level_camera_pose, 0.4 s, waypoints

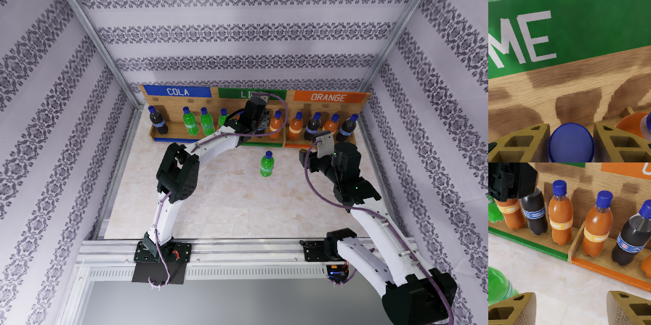R 222 638 413, -29 44 85, 94 -2 33, 48. L 60 675 626, 30 46 84, 94 1 -34, 29. Camera 848, -1 87 49, 100 1 0
R555659353471544585594498533048 L515669406530546584594501466029

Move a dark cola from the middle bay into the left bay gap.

R541661344454544577586501551048 L513652393531541586594499467000
